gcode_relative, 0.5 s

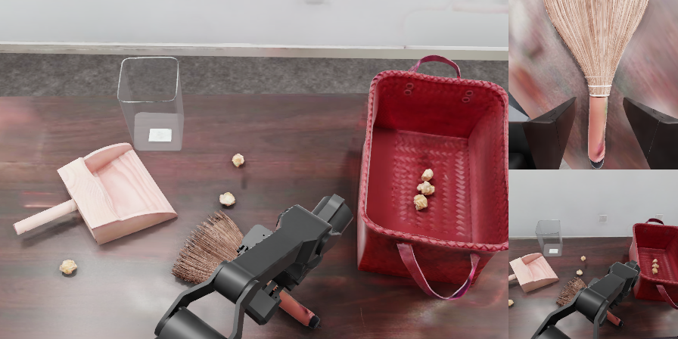R 166 -147 55, 26 17 -95, 56 -83 1, 55. Camera -287 37 1074, 55 -18 -81, -31 -95 0

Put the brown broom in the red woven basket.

G91 G1 X6.4 Y3.7 Z-22.6 A-0.1 B-0.1 C0.6 S55.5
